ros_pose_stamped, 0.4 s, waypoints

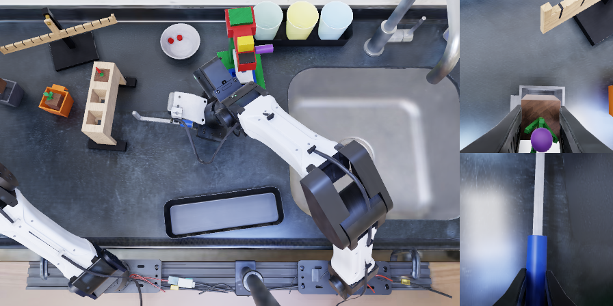R 336 77 55, 9 47 -88, 99 -12 3, 16. L 421 545 98, 50 -13 -86, -25 -97 0, 31. Camera 60 0 885, 24 0 -97, 1 -100 0
right_pose: {position: {x: 0.3364, y: 0.0771, z: 0.0546}, orientation: {x: -0.722, y: -0.647, z: -0.195, w: 0.151}}
right_gripper: {position: 0.0158}
left_pose: {position: {x: 0.4210, y: 0.5450, z: 0.0984}, orientation: {x: 0.955, y: -0.123, z: 0.267, w: 0.034}}
left_gripper: {position: 0.0306}

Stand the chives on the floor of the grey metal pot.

right_pose: {position: {x: 0.2779, y: 0.0459, z: 0.0690}, orientation: {x: -0.694, y: -0.678, z: -0.183, w: 0.160}}
right_gripper: {position: 0.0000}
left_pose: {position: {x: 0.4250, y: 0.5448, z: 0.0948}, orientation: {x: 0.952, y: -0.131, z: 0.277, w: 0.022}}
left_gripper: {position: 0.0293}
